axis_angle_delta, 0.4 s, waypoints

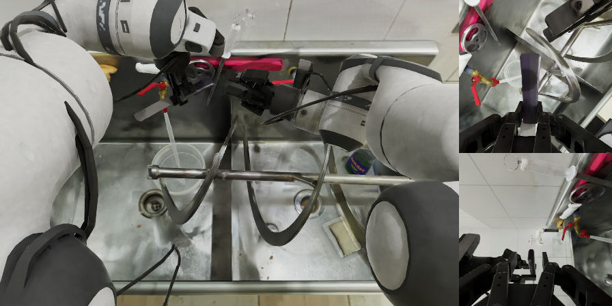R 580 -6 645, 44 90 -3, -1 -2 -100, 45. L 544 112 645, -2 0 -100, -85 -53 1, 26. Camera 73 3 1250, 47 -1 -88, -1 -100 0

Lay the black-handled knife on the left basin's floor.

right position: -2.6 -3.5 3.2; rotation: 0.92 -0.27 0.28 1.5; gripper: 4.5
left position: -1.0 5.4 -4.7; rotation: -0.02 -0.68 -0.74 1.7; gripper: 0.0
